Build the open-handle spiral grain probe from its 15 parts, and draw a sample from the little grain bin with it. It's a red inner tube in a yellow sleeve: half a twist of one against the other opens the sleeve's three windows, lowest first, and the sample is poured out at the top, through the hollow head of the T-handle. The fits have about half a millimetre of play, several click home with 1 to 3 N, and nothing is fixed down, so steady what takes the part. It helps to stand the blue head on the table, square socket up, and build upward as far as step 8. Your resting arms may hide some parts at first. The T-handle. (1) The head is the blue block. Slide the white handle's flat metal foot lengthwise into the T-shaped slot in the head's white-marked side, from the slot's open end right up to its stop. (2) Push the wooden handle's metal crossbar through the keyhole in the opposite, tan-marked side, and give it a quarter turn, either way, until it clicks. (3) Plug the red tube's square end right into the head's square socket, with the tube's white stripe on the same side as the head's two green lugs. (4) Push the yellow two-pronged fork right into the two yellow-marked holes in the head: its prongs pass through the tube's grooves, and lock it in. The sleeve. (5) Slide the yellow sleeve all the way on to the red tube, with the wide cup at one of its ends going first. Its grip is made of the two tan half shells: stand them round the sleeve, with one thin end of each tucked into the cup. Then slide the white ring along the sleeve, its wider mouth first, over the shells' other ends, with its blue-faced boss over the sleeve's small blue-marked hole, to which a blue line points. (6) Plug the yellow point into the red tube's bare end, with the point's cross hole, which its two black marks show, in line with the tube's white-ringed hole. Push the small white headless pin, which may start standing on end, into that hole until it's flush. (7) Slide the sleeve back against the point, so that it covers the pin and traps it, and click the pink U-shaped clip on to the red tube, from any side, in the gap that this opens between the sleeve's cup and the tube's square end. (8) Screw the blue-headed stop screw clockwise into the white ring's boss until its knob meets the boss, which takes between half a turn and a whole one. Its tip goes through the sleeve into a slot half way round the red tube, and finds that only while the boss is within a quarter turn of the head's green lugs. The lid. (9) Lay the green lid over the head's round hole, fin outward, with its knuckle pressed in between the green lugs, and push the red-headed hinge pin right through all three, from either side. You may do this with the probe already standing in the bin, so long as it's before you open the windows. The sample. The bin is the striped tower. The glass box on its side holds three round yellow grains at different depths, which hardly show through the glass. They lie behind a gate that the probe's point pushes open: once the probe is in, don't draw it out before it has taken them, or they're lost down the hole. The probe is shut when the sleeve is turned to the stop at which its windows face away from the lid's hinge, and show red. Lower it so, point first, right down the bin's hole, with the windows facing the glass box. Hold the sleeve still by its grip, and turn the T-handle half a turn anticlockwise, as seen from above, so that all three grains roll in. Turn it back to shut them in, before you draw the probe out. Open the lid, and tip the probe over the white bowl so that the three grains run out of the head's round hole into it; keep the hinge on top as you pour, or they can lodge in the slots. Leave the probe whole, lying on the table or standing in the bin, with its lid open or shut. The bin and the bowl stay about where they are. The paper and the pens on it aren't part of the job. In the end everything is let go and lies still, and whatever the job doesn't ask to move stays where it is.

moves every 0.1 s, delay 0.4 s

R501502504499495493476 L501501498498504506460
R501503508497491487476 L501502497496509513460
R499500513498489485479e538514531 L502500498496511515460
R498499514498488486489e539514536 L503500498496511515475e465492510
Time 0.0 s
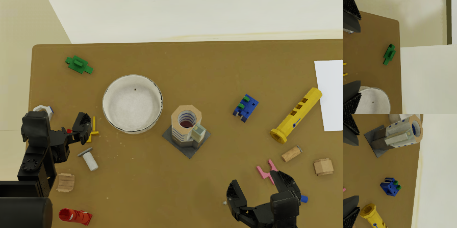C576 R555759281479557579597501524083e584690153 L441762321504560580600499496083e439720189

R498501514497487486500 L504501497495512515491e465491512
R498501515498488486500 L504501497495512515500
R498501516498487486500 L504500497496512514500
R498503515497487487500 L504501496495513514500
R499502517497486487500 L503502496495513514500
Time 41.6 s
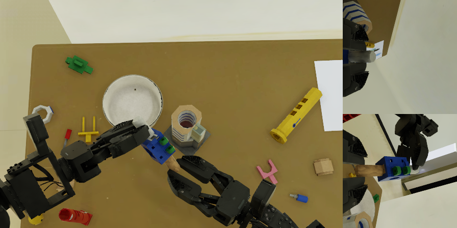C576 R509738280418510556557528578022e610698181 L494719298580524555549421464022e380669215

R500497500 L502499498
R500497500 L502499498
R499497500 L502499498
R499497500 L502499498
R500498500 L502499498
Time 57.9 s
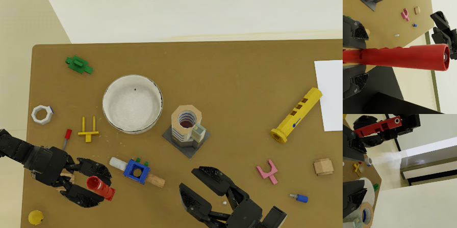C576 R516736274423512563564519575034e612690173 L472755269580550465461499408028e389683224

L515503515e514512511
L512506512
L508509509
L507508507
L506506506
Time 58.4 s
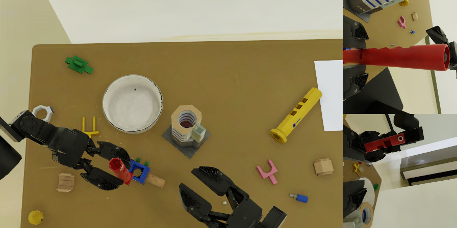C576 R516736274423512563564519575034e612690173 L483755278579550465460500409028e396688232

L505505505
L504504504
L502505502
L502506501
L501507501
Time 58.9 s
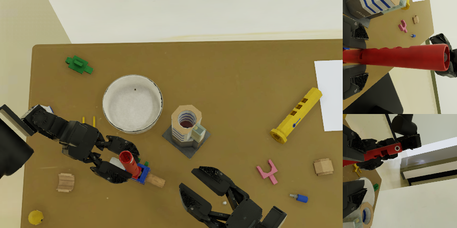C576 R516736274423512563564519575034e612690173 L487758281580550465460500408028e401692235

L501505500
L500502499
hold
hold
L500502500
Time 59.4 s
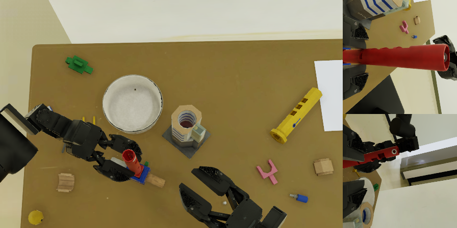C576 R516736274423512563564519575034e612690173 L488761283580550465460500408028e403693236

L500505500
L500505500
L500504500
L500503500
L500502500
hold
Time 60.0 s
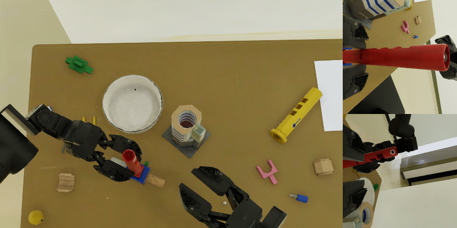C576 R516736274423512563564519575034e612690173 L488762283580550465460500408028e404694237

hold
hold
hold
L500501499
L500502499
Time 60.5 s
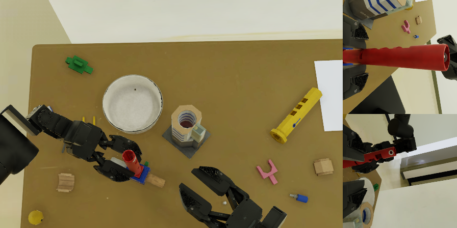C576 R516736274423512563564519575034e612690173 L488763283579550465460500408028e405694237

L500503499
L500504500
L500505500
L500506500
L500507500
L500508500
L500506499
L500505499
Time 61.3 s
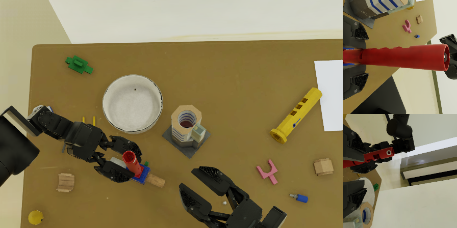C576 R516736274423512563564519575034e612690173 L487765283579550465460500408028e406695237

L500506500
L501506500
L500505500
L500504500
L500503500
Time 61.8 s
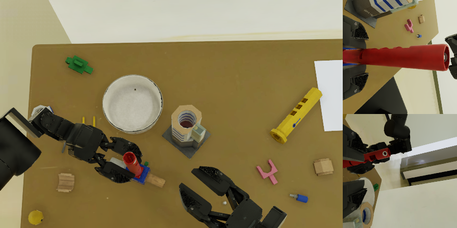C576 R516736274423512563564519575034e612690173 L487768283579550465460500408028e407696238

L500503499
L499503499
L499503499
L499503499
L499503499
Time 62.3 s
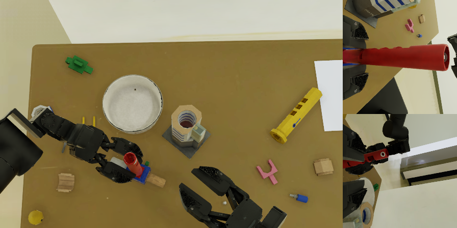C576 R516736274423512563564519575034e612690173 L488769283580549465459501409028e409697238

L499503499
L499503499
L500502499500501500490
L500501499
L500501500500500501514
L499501500500500501513
L499501500500500500511
L499500501500500500505
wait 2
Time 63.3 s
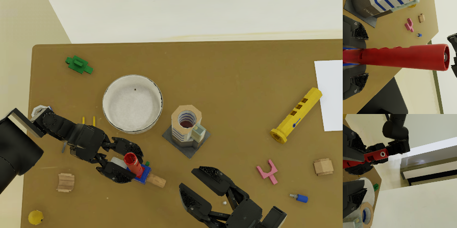C576 R516736274423512563564519575034e612690173 L488770282579550464458501409032e409697238

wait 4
R493506502498497493510 L489494504499499500500
R486513503496495487510 L477488508499499501500
R482511506498494486508 L474489512499495504492
R480513506498494486500 L478492511499493506492
R478514506497493486500 L485496506498490509494
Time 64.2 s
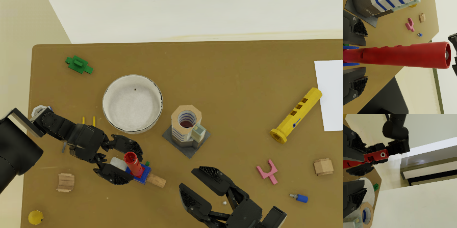C576 R516737274423514562564519575035e612691174 L487769282579549464458501409039e409697238

R476514506497492486500 L488499505497487511500
R476515508497492487500 L489501502496487511500
R476515508497492487500 L490503502496487511500
R476514508498492487500 L490503503496486510500
R476512507498492488500 L490503503497485510500
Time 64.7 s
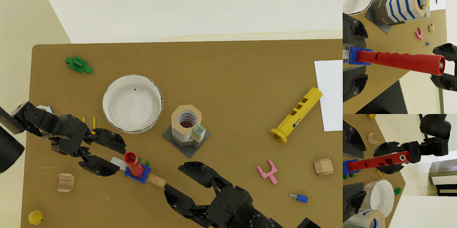C576 R507747276424540551559509581043e614697185 L478766288578557473471494405033e400691235

R478511506497491488500 L490504503497484510500
R482512505497491488500 L491503502497485509500
R487507506498494492500 L491504502497485508500
R490505503498496495500 L491505503498484508500
R495502502499498497500 L491505502498483507500
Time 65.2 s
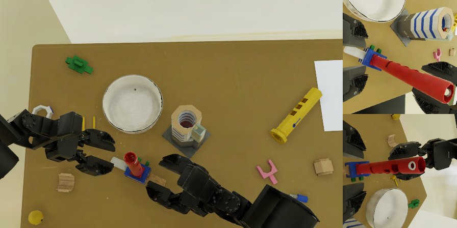C576 R497757279430562536548502588043e605710204 L472768290570570489500484401032e392684229

R497500501 L491505502498483507500e498503489
L491506502499483507500e500506490
L493506502499483505500
L493507501499483505500
L491507502500482505500
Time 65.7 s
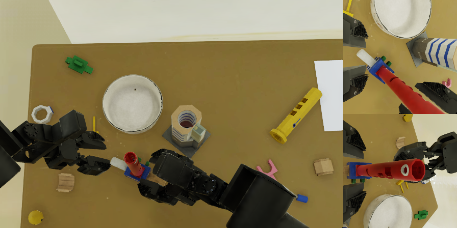C576 R492760281436571528540500591043e598714218 L467770292559580506532483407032e389682225

L494506501500483504500
L493507501500483504500
L494506502501482503500
L493507501501482503500
L493508500502482502500
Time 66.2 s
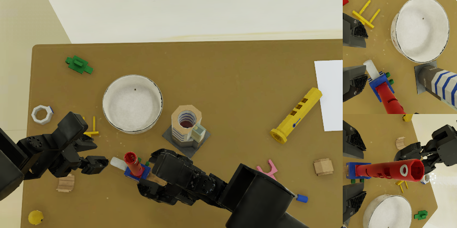C576 R492760281436571528540500591043e597714218 L463774294545586523562488423032e389685221

L494507501502482502500
L494507500502482502500
L495506501503482501500
L495507500504482500500e510516480
L496507500504483500500e512517479
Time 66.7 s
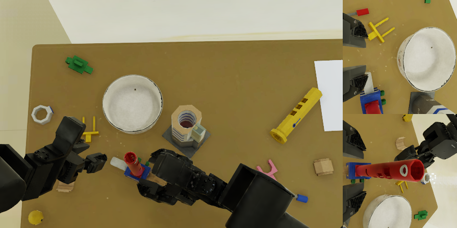C576 R492760281435571528540500591043e597714218 L458777296529587539585495447032e391690215

L498505498502490500500
L497504499503490500500
L493503503505485501500
L498504498503490500500
L498504498503490499500
